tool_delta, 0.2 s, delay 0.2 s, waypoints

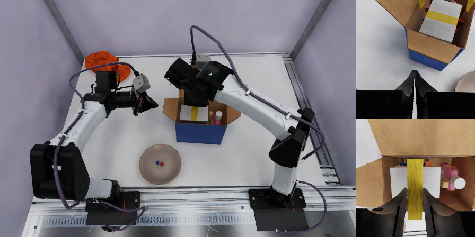R 49 620 436, 6 78 63, 100 0 -9, 22. L -100 664 449, 90 34 27, 29 0 -96, 0. Camera 855, -2 86 50, 100 2 0

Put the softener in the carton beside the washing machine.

R497496506500500499478 L499500500500500500501
